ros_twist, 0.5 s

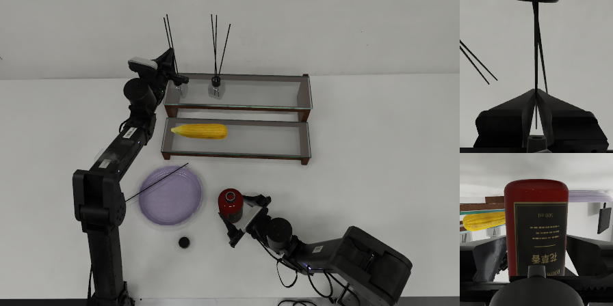R 265 7 66, 64 74 -19, -76 65 0, 69. L 653 169 281, 92 -34 20, 36 93 -6, 2. Camera -10 -7 906, 47 1 -88, -1 -100 -2

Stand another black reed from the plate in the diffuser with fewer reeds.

right_twist: {linear: {x: 0.000, y: 0.000, z: 0.000}, angular: {x: 0.00, y: 0.00, z: 0.00}}
right_gripper: {position: 0.028}
left_twist: {linear: {x: -0.003, y: 0.000, z: -0.010}, angular: {x: -0.01, y: 0.00, z: 0.00}}
left_gripper: {position: 0.024}
